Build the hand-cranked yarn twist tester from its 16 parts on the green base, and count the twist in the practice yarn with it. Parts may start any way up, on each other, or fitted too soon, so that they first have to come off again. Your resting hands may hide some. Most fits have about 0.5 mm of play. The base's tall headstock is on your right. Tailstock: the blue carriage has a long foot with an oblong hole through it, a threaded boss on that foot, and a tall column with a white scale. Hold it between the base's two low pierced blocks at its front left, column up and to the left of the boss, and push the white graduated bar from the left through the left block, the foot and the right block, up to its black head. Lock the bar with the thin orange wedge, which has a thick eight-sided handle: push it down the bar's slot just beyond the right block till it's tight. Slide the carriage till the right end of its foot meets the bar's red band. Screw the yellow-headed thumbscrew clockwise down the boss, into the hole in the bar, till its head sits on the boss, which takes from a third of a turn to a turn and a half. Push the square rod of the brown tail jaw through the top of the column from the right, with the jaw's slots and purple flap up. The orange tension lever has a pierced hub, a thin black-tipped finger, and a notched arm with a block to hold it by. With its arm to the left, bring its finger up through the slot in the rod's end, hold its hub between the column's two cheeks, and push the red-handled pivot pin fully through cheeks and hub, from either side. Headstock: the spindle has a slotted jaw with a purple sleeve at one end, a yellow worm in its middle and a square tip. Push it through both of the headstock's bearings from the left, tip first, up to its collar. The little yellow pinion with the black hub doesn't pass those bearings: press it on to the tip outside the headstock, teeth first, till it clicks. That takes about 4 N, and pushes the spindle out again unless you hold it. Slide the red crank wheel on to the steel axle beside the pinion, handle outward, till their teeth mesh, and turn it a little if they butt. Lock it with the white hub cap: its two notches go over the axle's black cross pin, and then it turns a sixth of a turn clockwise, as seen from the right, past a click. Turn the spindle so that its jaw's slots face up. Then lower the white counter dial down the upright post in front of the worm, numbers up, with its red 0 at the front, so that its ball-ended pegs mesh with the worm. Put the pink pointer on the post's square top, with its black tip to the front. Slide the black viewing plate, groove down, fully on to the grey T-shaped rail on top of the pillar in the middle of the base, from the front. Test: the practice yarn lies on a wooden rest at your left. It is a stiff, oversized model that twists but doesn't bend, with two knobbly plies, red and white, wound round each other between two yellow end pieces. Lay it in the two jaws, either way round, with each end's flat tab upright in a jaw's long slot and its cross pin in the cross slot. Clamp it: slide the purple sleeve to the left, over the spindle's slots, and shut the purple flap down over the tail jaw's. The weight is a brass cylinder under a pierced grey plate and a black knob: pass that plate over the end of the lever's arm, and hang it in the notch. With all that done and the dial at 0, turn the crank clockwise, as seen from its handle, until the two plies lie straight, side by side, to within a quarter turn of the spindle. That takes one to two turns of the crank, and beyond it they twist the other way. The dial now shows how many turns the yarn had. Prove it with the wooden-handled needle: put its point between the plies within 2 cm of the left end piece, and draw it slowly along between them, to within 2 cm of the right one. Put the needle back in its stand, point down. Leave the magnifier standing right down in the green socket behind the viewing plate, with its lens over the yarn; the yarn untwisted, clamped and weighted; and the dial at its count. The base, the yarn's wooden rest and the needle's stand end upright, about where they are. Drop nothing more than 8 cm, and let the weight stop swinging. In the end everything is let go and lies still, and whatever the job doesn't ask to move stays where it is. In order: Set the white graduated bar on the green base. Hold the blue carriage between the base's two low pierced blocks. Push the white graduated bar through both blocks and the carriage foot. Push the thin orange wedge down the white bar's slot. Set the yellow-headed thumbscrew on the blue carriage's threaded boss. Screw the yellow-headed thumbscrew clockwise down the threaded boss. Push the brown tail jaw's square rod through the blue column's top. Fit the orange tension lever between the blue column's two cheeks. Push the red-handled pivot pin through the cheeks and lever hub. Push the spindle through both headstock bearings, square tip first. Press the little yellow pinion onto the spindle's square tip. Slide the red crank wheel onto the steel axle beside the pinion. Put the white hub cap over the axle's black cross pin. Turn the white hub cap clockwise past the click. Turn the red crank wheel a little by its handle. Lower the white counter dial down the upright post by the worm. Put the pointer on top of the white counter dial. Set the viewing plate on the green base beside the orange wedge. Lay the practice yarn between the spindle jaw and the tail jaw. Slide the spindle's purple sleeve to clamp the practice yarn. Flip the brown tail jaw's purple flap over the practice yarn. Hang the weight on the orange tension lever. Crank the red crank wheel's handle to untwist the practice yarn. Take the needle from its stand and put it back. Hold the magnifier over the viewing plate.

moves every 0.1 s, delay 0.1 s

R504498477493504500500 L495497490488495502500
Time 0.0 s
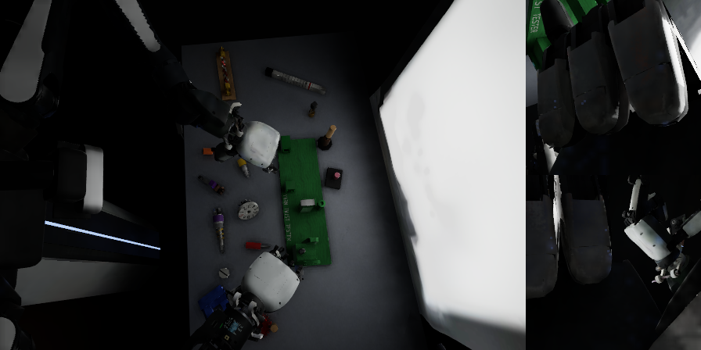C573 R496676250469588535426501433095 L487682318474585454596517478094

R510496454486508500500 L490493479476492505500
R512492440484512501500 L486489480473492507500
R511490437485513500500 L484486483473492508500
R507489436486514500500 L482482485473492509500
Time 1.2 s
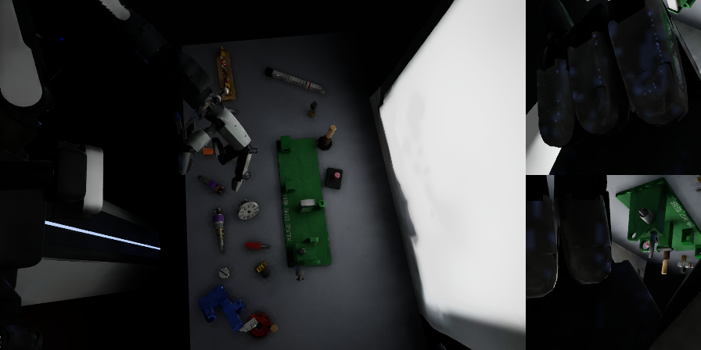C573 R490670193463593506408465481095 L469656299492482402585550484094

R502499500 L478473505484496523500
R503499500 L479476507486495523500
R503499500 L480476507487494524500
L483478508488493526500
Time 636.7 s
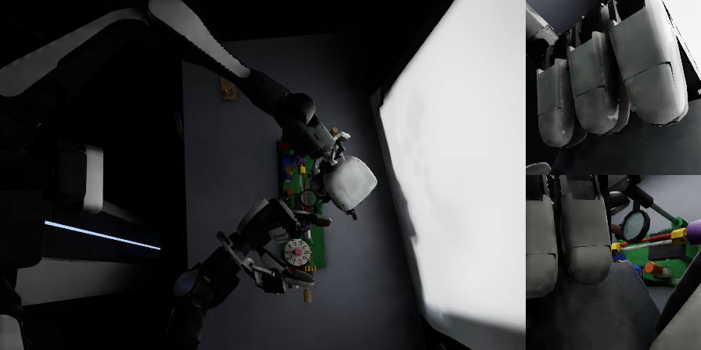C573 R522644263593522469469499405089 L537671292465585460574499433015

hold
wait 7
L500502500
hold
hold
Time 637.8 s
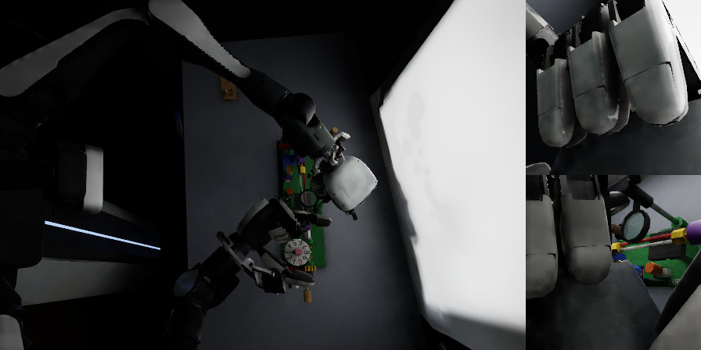C573 R522644263593522469469499405089 L537671292465585460574499433015

L500502500
L500502500
hold
L499502500501500501490
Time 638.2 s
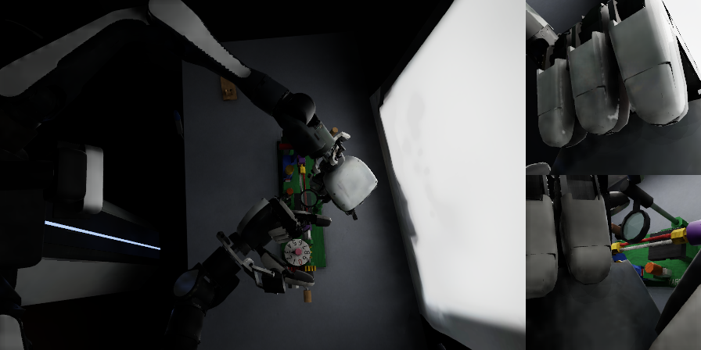C573 R522644263593522469469499405089 L537671292465585460574499433015

L499502500502500501490
hold
hold
L499501501
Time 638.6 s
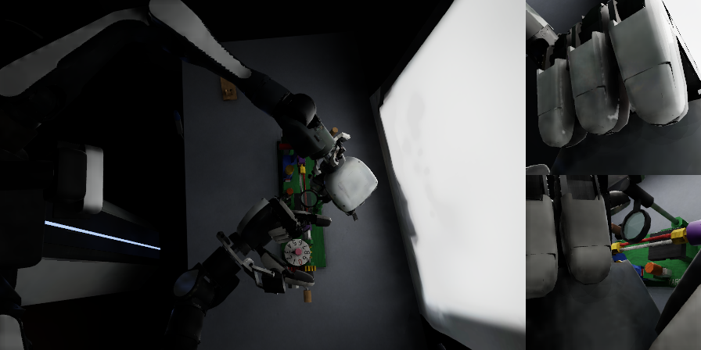C573 R522644263593522469469499405089 L537671292465585460575500434015

hold
L499501501
L499501501
L500500500
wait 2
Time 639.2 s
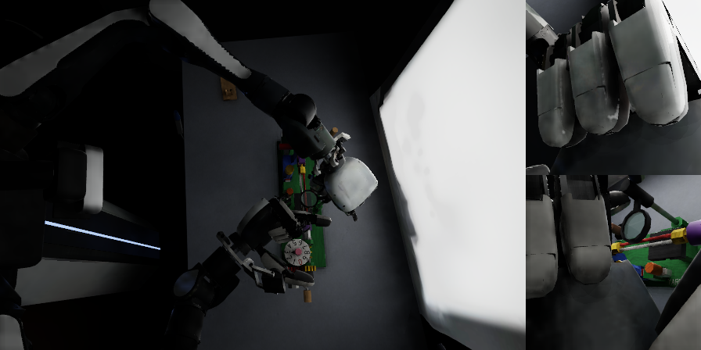C573 R522644263593522469469499405089 L537671292465585461575500433015

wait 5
L500500499
L501500498
L500500498
L499500499
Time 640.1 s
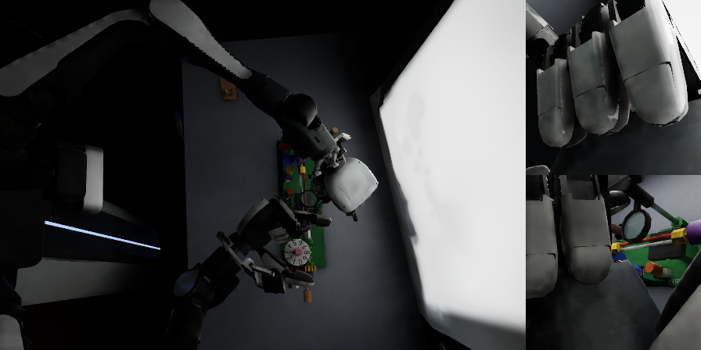C573 R522644263593522469469499405089 L537671292465585461575501433015

L498499499
L498499499
L499499501
L499500502
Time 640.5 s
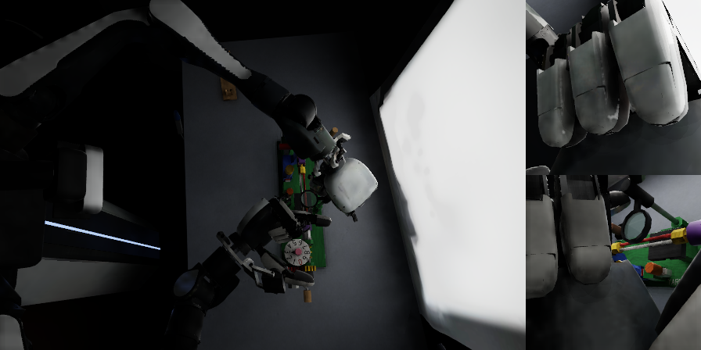C573 R522644263593522469469499405089 L537671292465585462575501433015

L500500502
hold
L500500501
L501500501
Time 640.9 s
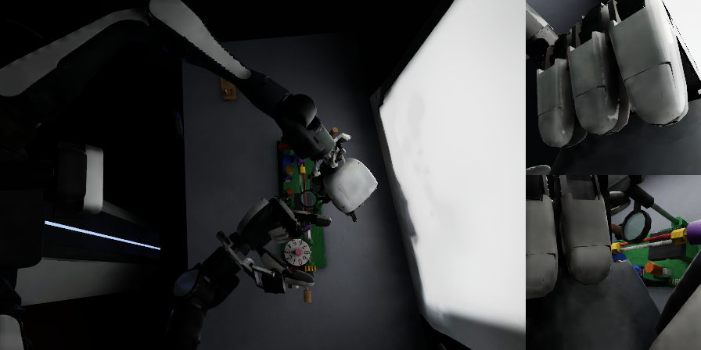C573 R522644263593522469469499405089 L536671292465585462574501433015

hold
L502500501
L502500501
L502500501
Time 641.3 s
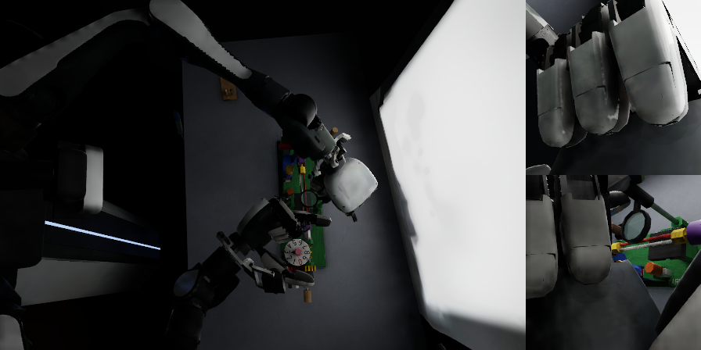C573 R522644263593522469469499405089 L537671292464585462574501433015

L502499500
L502499499
L501499499
L500499499
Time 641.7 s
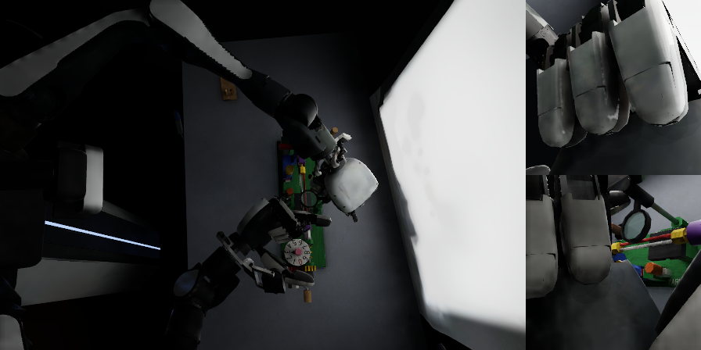C573 R522644263593522469469499405089 L537671292464585462574501433015

L500499500
L499499501
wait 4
L500500500
hold
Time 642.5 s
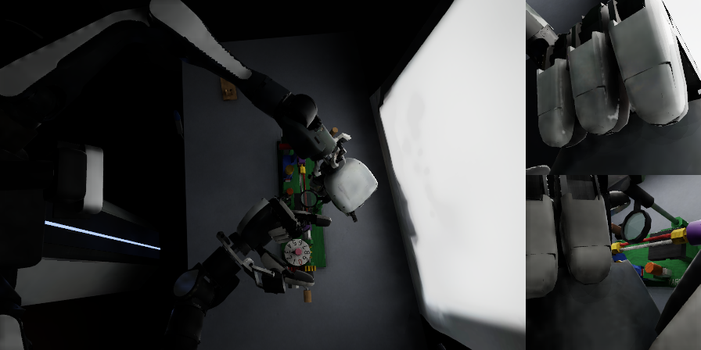C573 R522644263593522469469499405089 L536671292464585462574501433015

hold
hold
hold
hold
hold
hold
hold
hold
hold
hold
hold
hold
L500501500
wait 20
L499500501
L498500501
L497500502
L497500502
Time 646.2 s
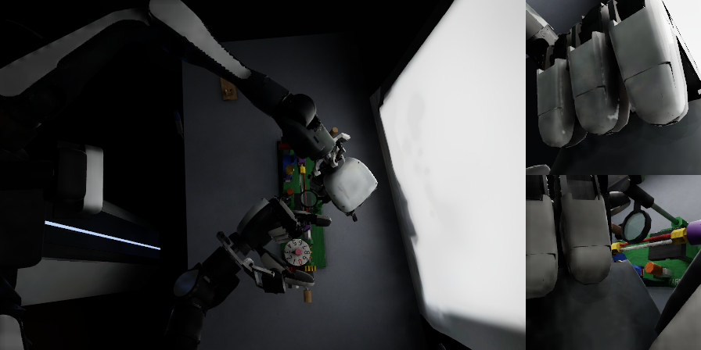C573 R522644263593522469469499405089 L536671292465585461575500433015

L497500502
L498499502
L498498502
L498498502
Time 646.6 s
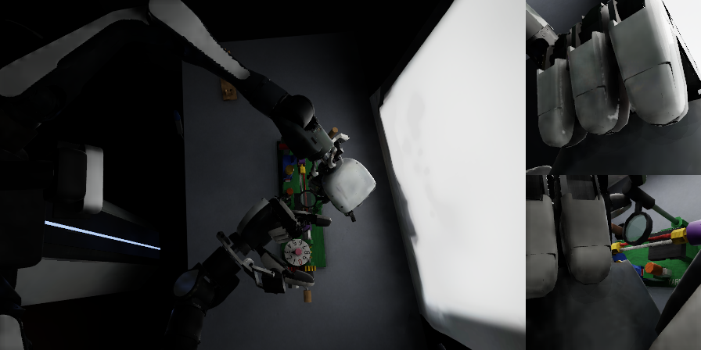C573 R522644263593522469469499405089 L536672292466586461574500433015

L498498502
L499498502
L499498501
hold
hold
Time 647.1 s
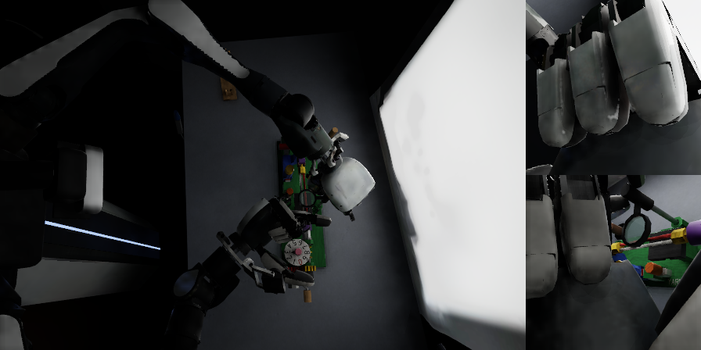C573 R522644263593522469469499405089 L536672292465586462574501433015

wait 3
L501501499
L502502499
L501503498
L501504497
L500505497
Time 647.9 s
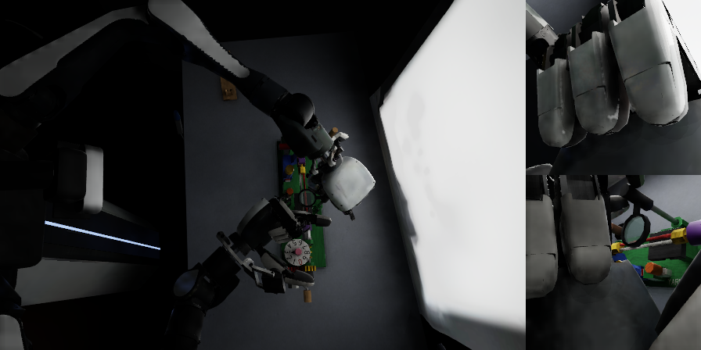C573 R522644263593522469469499405089 L536672292465585462574501433015

L500506497
L500506497
L500506497
L500506497
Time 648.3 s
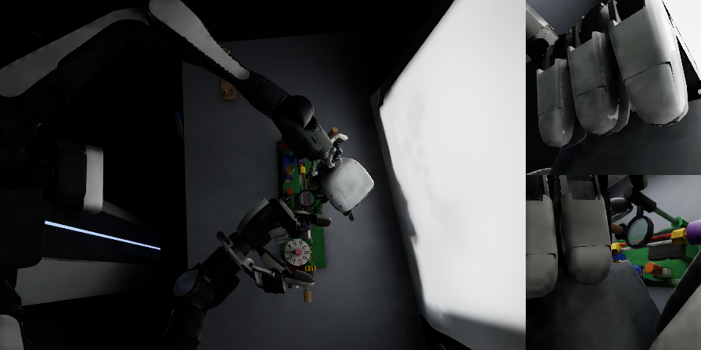C573 R522644263593522469469499405089 L535674292465585462574501433015

L501505497
L500500500
L500500500
L500501498
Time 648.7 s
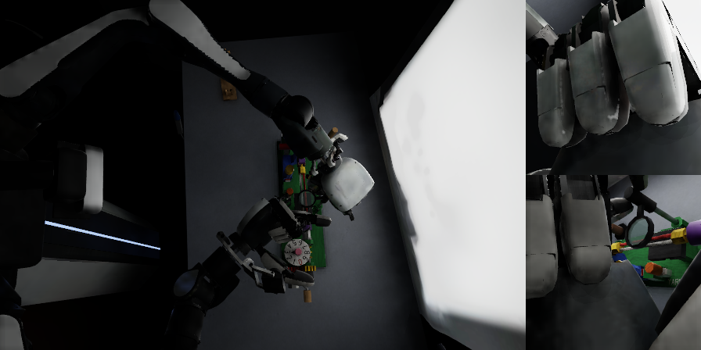C573 R522644263593522469469499405089 L536674292465585461575501433015

hold
L501501499500500500525
L501501499500500500525
L500501498500501500517
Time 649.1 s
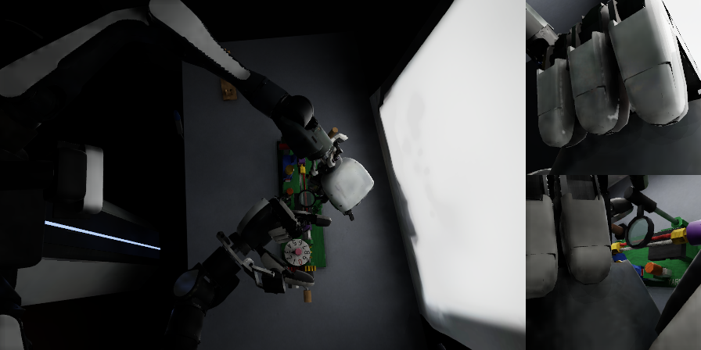C573 R522644263593522469469499405089 L535674293464585462574501433019

L501499497499500499511
L501498497499499499508
L501499498500500499506
L501499498500501500505
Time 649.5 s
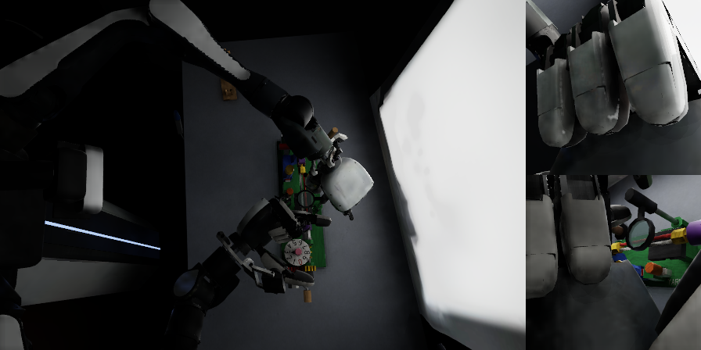C573 R522644263593522469469499405089 L536674293465585462574501433029

hold
hold
hold
hold
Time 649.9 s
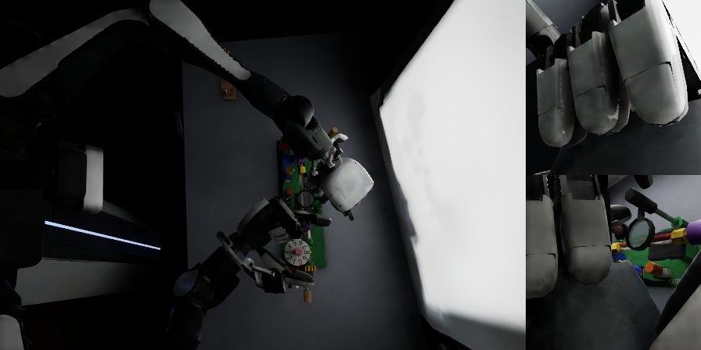C573 R522644263593522469469499405089 L536674293464585462574501433030

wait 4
R486495498 L502489503
R472490496 L505479506
R475492498 L505482505
R474492496 L511479507
R472491495 L514477509
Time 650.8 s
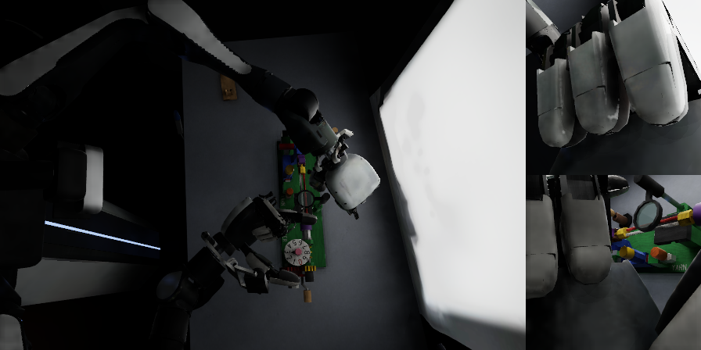C573 R515642263593521470470498405089 L537668293464585462573501432030

R475492495 L514479508
R486496498 L517487503
R496499498 L517496501
R499499498 L516500499
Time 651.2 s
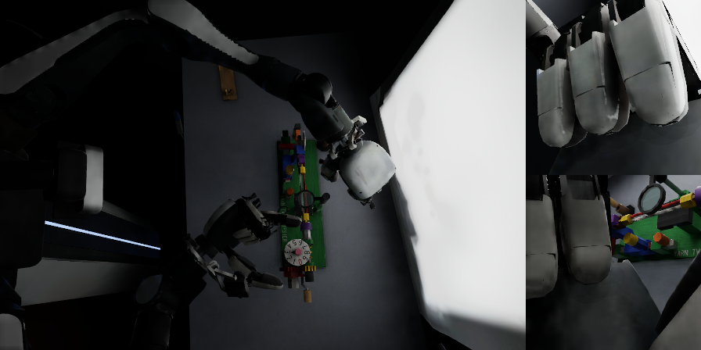C573 R508639262593521470470499405089 L543661296465586462574501433030

L514500499
L512499500
L510499500
L508499500
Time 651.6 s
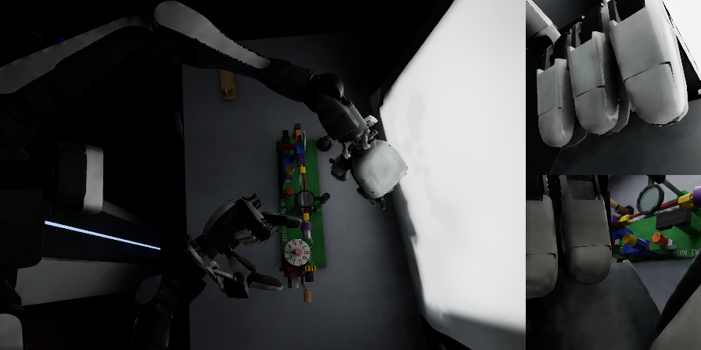C573 R508639261593521470469498405089 L548662297464585462574501433030

L507499499
L507499499
L507500499
L505500499
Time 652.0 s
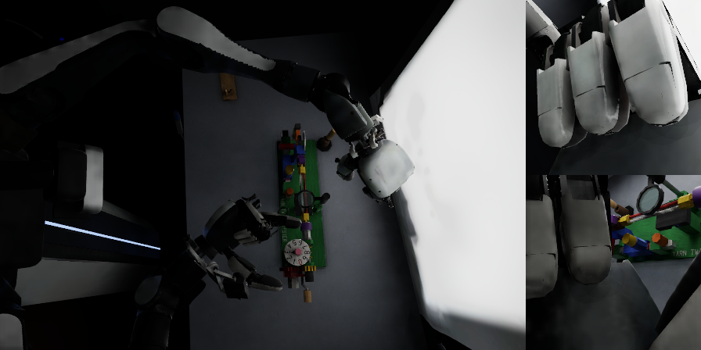C573 R507639261593521470469498405089 L551661297464585462574501433030

L502500500
hold
hold
hold
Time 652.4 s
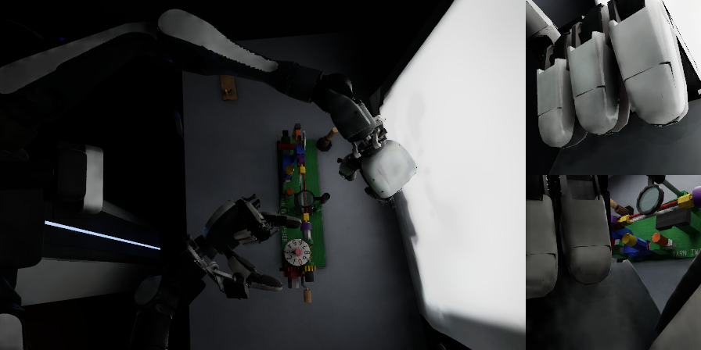C573 R507639261593521470469498405089 L552661297464585462574501433030

hold
hold
hold
hold
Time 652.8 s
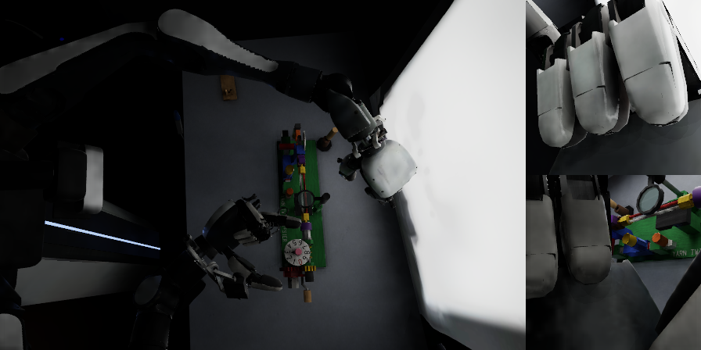C573 R507639261593521470469498405089 L552661297464585462574501433030

hold
hold
hold
hold
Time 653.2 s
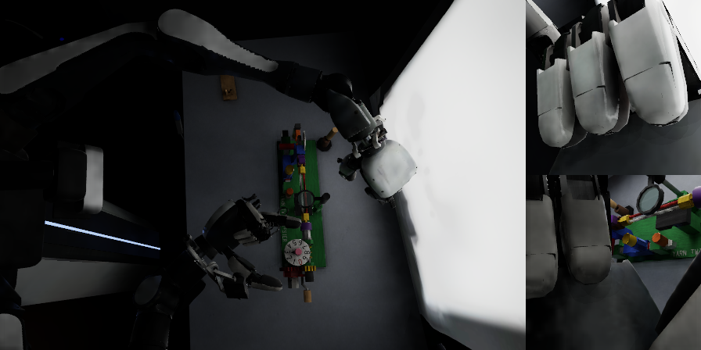C573 R507639261593521470469498405090 L552661297464585462574501433030

hold
hold
hold
hold
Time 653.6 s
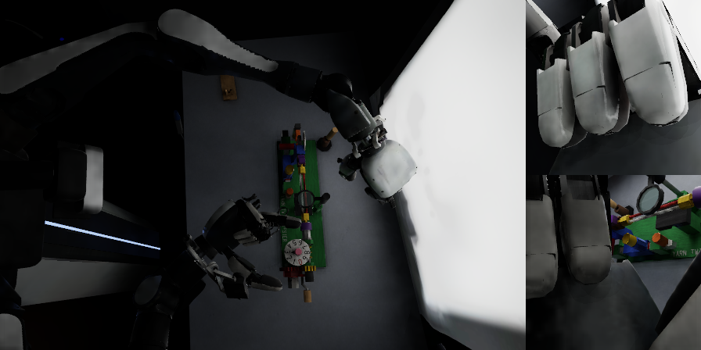C573 R507639261593521470469498405090 L552661297464585462574501433030

done
